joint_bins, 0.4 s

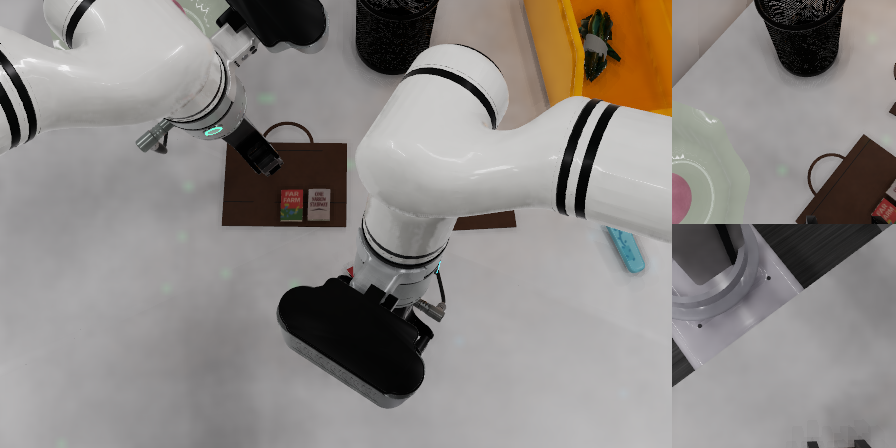R joints 67 108 -142 -59 -105 -72 94, 283 -36 48, -11 8 -99, 58 82 0, 31. L joints -71 -103 141 47 112 55 -176, 467 65 79, 28 -12 -95, -78 -60 -15, 39. Camera 99 0 785, 37 -1 -93, -3 -100 0

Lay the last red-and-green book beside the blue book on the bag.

125 125 129 127 126 130 139 104 135 134 124 131 121 127 147 157
